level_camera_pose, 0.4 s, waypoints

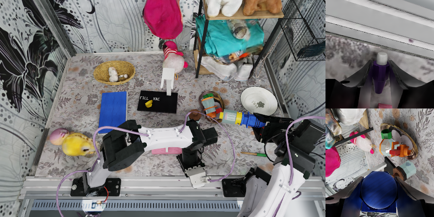R 331 664 328, -2 55 84, -7 83 -55, 42. L 76 833 184, 7 85 -52, -96 -8 -27, 22. Camera 852, -3 86 50, 100 3 0
R583666332498555584493583445042 L519708296507585448404492473022

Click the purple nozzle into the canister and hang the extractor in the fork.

R583666332498555584493583445000 L518697298507586449404491473000
